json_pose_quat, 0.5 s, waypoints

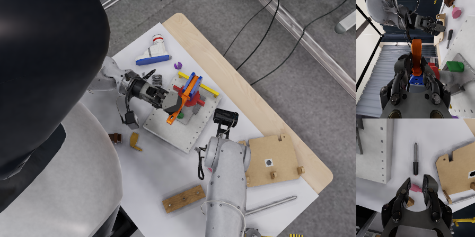R 361 -135 50, 19 14 -97, 59 -81 -1, 30. L 332 36 143, 34 -94 9, 4 -9 -100, 19. Camera 142 -192 1115, 17 20 -96, 76 -65 0
{"right": {"position": [0.361, -0.135, 0.050], "rotation": [0.039, -0.945, -0.306, -0.111], "gripper": 0.030}, "left": {"position": [0.332, 0.036, 0.143], "rotation": [0.130, -0.116, 0.663, -0.728], "gripper": 0.019}}

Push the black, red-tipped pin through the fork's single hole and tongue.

{"right": {"position": [0.367, -0.128, 0.018], "rotation": [0.040, -0.944, -0.308, -0.112]}, "left": {"gripper": 0.012}}
